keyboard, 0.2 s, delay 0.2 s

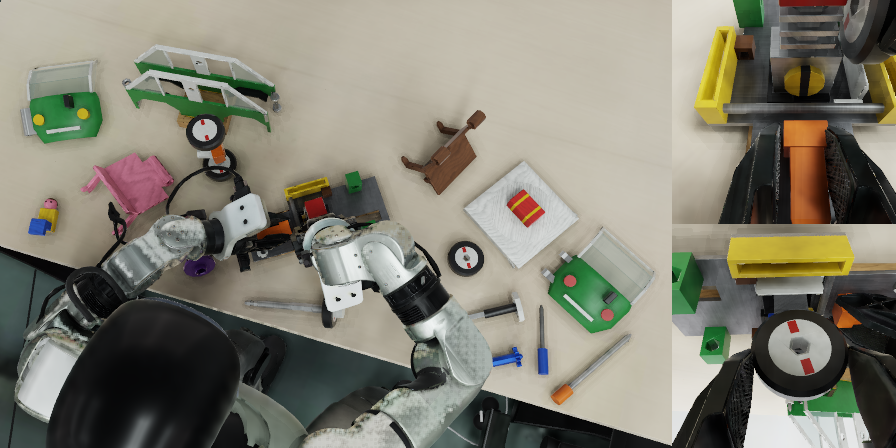R -24 849 263, -17 87 46, -95 -2 -30, 51. L -74 901 277, 83 50 26, 29 1 -96, 22. Camera 928, 0 95 30, 100 0 0

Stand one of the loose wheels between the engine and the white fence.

R> x41 L> x22
